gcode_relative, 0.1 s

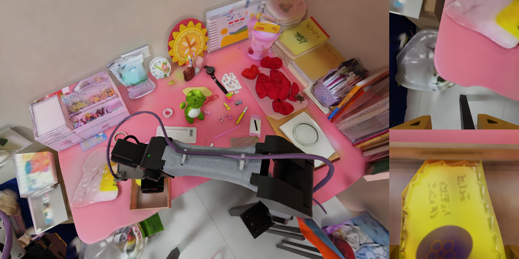R 286 64 73, 13 22 -97, 89 -46 1, 58. L 219 300 239, 41 8 -91, 17 -98 -1, 24. Camera 115 10 702, 34 -21 -92, -52 -85 0

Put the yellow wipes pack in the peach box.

T1 G91 G1 X-0.3 Y-0.2 Z-2.5 A0.0 B0.0 C0.0 S51.6
T2 G91 G1 X0.0 Y0.0 Z0.0 A0.0 B0.0 C0.0 S23.5
